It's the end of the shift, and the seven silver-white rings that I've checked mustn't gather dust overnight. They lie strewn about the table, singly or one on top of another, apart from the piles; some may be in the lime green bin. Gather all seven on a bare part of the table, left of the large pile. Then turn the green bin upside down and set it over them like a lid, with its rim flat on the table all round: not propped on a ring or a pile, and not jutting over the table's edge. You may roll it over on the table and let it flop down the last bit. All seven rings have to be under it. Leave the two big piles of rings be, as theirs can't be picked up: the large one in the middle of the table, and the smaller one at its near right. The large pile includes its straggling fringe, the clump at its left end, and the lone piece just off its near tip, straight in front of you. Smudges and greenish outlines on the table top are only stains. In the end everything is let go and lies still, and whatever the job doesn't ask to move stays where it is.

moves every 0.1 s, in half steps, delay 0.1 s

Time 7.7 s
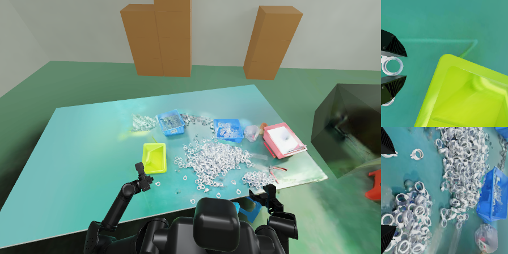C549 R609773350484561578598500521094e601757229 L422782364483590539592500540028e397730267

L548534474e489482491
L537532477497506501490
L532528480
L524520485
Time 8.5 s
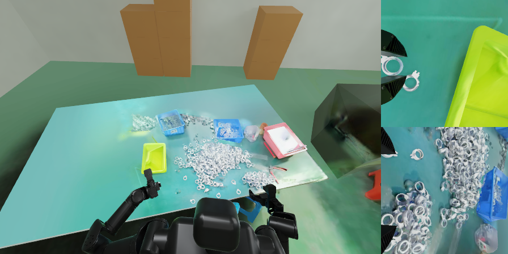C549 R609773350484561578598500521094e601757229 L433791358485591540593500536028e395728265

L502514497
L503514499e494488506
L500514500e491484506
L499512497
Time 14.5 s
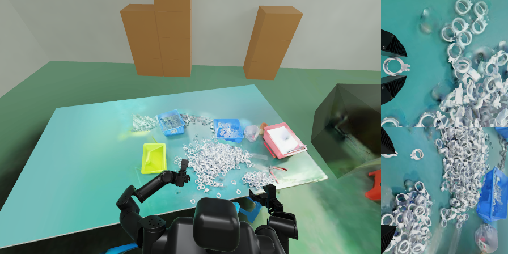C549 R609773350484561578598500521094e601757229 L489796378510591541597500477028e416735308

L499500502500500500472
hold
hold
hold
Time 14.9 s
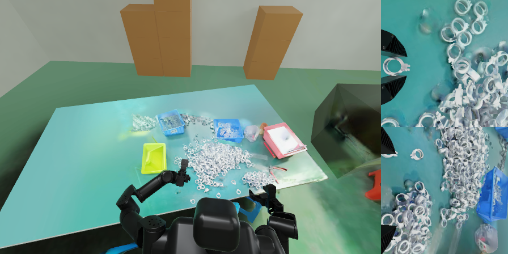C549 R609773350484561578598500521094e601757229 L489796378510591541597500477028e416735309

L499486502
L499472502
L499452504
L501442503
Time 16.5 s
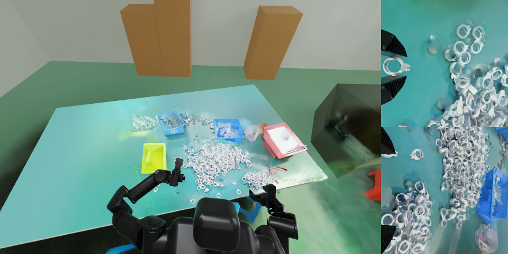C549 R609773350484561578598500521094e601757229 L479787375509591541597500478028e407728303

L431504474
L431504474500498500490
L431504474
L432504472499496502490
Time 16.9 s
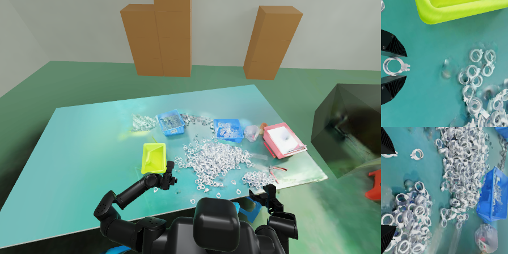C549 R609773350484561578598500521094e601757229 L465788370509590542598499479028e397719294

L432504472
L432506472
L429504472499496502490
L429504472
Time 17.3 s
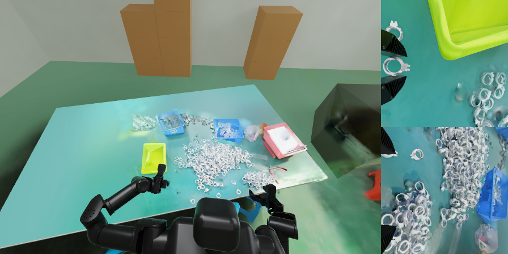C549 R609773350484561578598500521094e601757229 L451788365509591542598499481028e391706285

L429506472
L432510469499498502490
L433510467
L434508469
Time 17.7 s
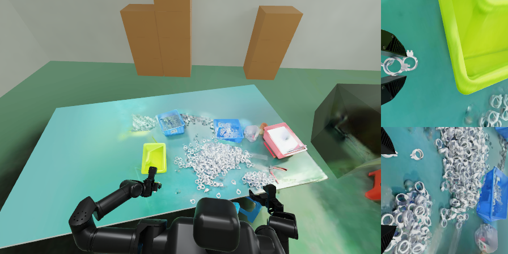C549 R609773350484561578598500521094e601757229 L437788360508590542598500482028e388691278

L441508473499496502490
L457506478
L472516481e504474498
L479522488e502486504
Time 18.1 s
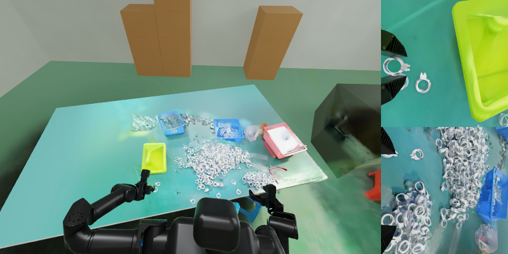C549 R609773350484561578598500521094e601757229 L427789356507590542599500484028e388681274

L481524490
L483518493
L486516493
L487514494
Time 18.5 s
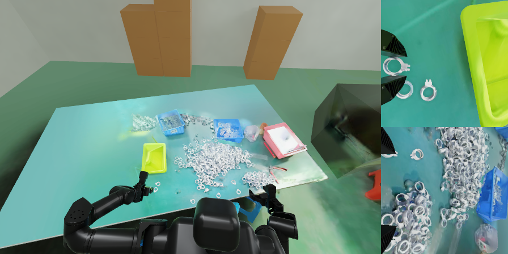C549 R609773350484561578598500521094e601757229 L424793355507590542599500484028e389680275

L491510496
L495510497
L498514496
L499516497
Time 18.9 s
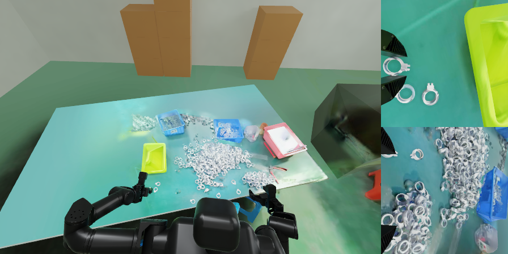C549 R609773350484561578598500521094e601757229 L423794355507590542599500484028e389680275

L498514496
L497508498500500500514
L497504498500500500509
L498504499500500500508
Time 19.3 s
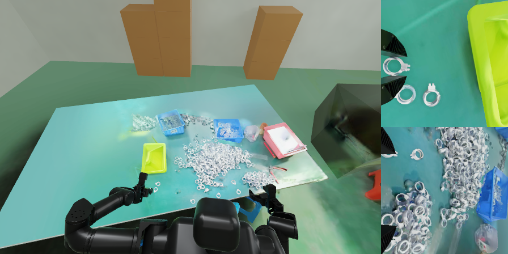C549 R609773350484561578598500521094e601757229 L423796355507590542599500484032e389681275

L497504498
L499504497
hold
hold
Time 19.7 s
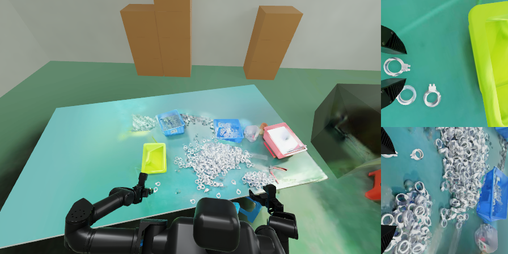C549 R609773350484561578598500521094e601757229 L423796354507590542599500484037e389681275

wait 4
L507474497
L514450497500502500500
L539456495500506500505
L563478489500510500505
L577492481500512500500
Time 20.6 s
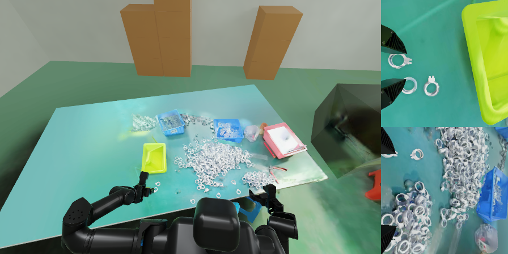C549 R609773350484561578598500521094e601757229 L427790353507591542598501482039e389677274

L577494481501510498507
L578494480499510497506
L574496479499510497500
L575494480501512498506
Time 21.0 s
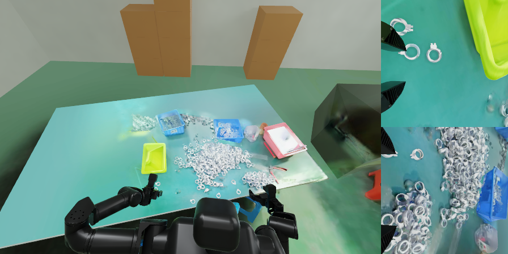C549 R609773350484561578598500521094e601757229 L442789349510591541597501475046e388682276

L576496479500512500505
L575494480498512499500
L575494480499510497506
L574492482501510498505
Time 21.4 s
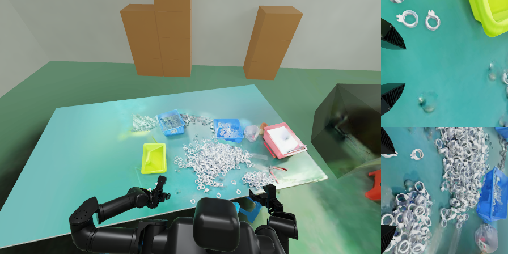C549 R609773350484561578598500521094e601757229 L456789345513591540595501468051e388692279

L576494479499512497500
L577494481501512498500
L575492485501510498500
L576492483499510497500
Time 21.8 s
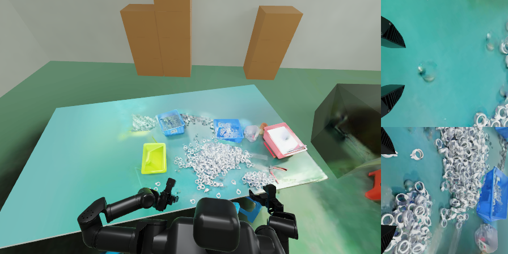C549 R609773350484561578598500521094e601757229 L470788341515591539592501462055e390706283

L573492484501510498500
L575494480501512498500
L575494478499512497500e544584524
L567494482499510497500e545574523
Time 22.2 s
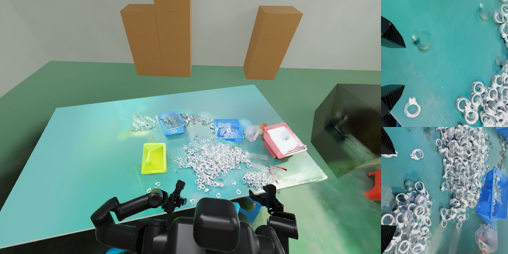C549 R609773350484561578598500521094e601757229 L485787337518591538589501455055e396722288

L555496486499506497500
L544498488500506500500
L526500493
L519498496
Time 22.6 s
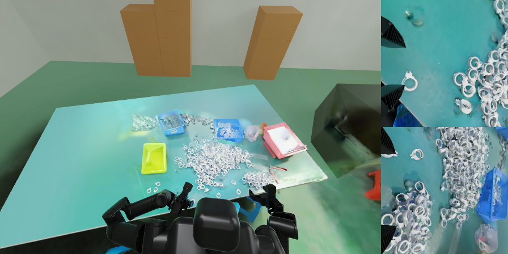C549 R609773350484561578598500521094e601757229 L495787334521591537587500451055e404733291

L519498496500504500500e510500521
L523498494e511498524
L516498498
L514498497
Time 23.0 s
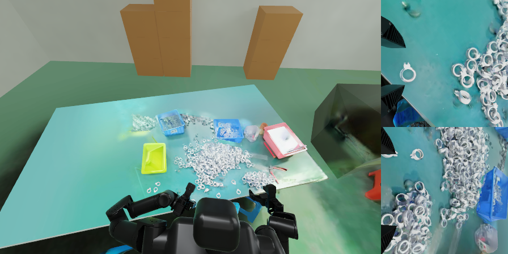C549 R609773350484561578598500521094e601757229 L499787333521591537586500449055e406735294

L513500499
L513500499500502500500e505494518
L511500498e503488521
L510498499
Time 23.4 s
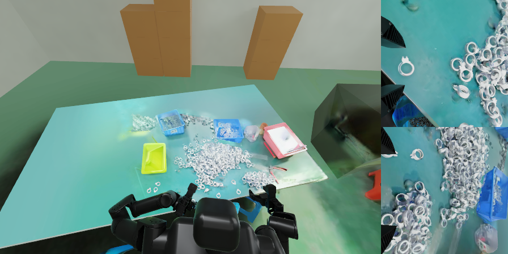C549 R609773350484561578598500521094e601757229 L501787332522591536586500449055e408736297

L506498499
L503498499
hold
hold
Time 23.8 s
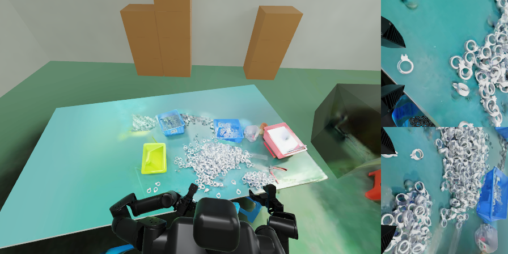C549 R609773350484561578598500521094e601757229 L502787332522591537586500449055e409735298

hold
L503522509
L507544519
L505552518
L504548515
L502528508497502501460
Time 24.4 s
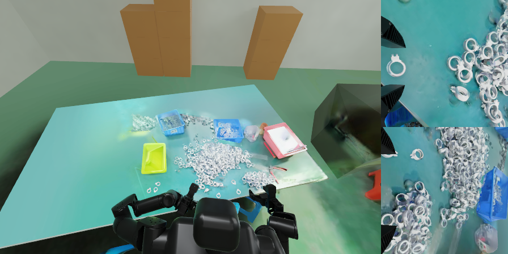C549 R609773350484561578598500521094e601757229 L504794335522590537586500449055e410737298

L497512501497502501460e499496504
L499502502500500500460
L497502501500500500463
L498502499499500502463
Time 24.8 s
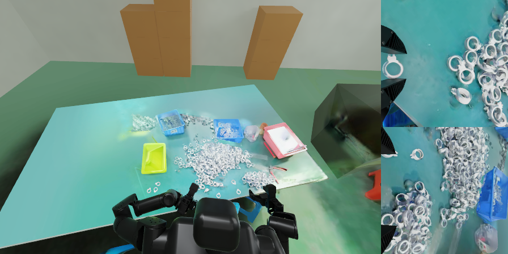C549 R609773350484561578598500521094e601757229 L504796336523590536585500448037e410737298

L498502499499500502463
hold
hold
L500486500
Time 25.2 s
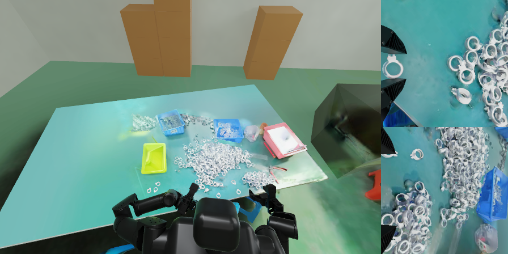C549 R609773350484561578598500521094e601757229 L504796336522591536585500448037e410737298

L500472500
L501452503
L501442506
L503460507
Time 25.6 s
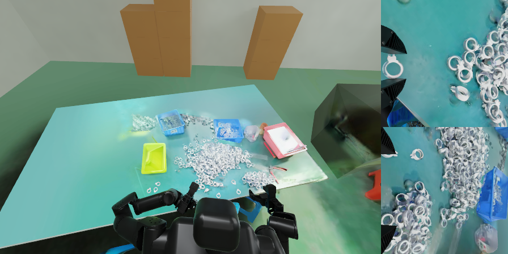C549 R609773350484561578598500521094e601757229 L503791335522591535585500448037e410736300

L503482507e496488509
L502494501e497490505
L500496500
L503496499
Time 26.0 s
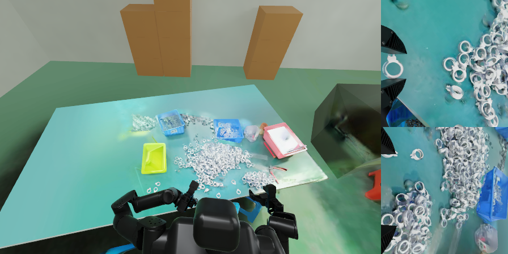C549 R609773350484561578598500521094e601757229 L504788336522591536585500448037e410734302

L502496501
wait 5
L472500510
L445502521
L428504529
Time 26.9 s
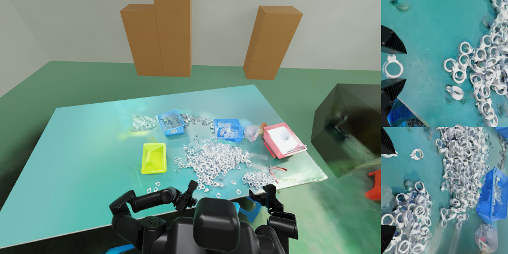C549 R609773350484561578598500521094e601757229 L501787337523591535585499448037e407731300

L430504526502498501490
L427504526
L431504524
L430504526501498503490
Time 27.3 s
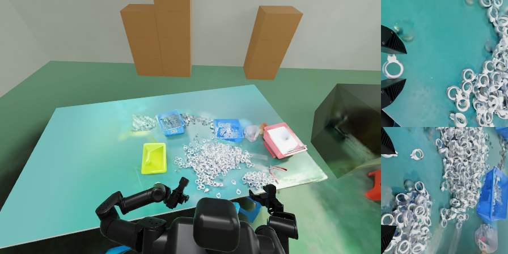C549 R609773350484561578598500521094e601757229 L487787342523590536585499448037e398720294

L426504528
L426504528
L425506527501496503490
L426506525
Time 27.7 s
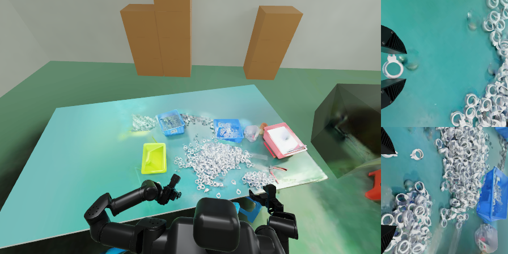C549 R609773350484561578598500521094e601757229 L474788348523590536586499448037e392709288

L427506526
L427504526
L425504527
L426504528
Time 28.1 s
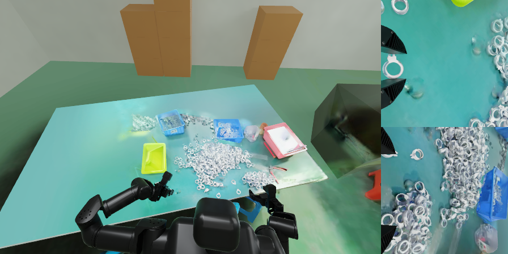C549 R609773350484561578598500521094e601757229 L460788352522590537586499449037e389700283

L427506526499496502490
L427506526
L426506525
L426506525
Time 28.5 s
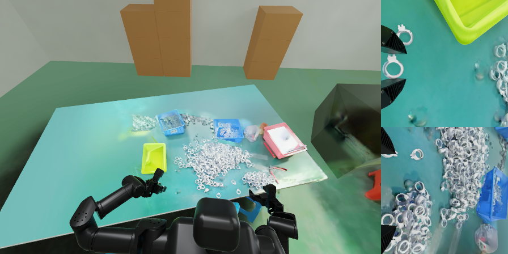C549 R609773350484561578598500521094e601757229 L447788358522590537586499450037e388694279

L424508524
L428508522499496502490
L455506511
L463510509
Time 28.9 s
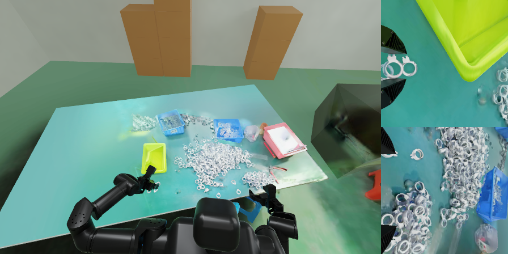C549 R609773350484561578598500521094e601757229 L434789363521590537587500451037e388691278

L463514509
L459514511
L470512506
L482518502
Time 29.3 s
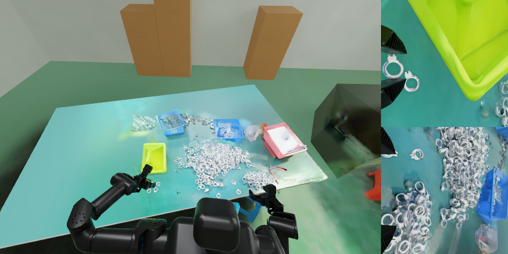C549 R609773350484561578598500521094e601757229 L428790365521590537587500451037e388691278

L489522498
L493522496
L492518497
L495518497
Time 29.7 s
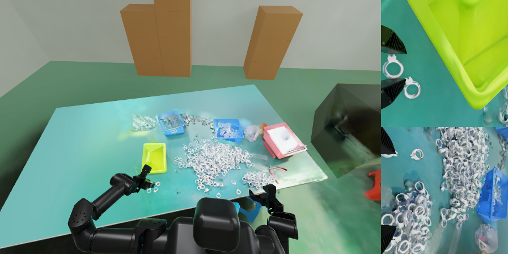C549 R609773350484561578598500521094e601757229 L426792366521590537587500451037e388692278

L495518497
L494518498
L492516497
L495512497499498502514
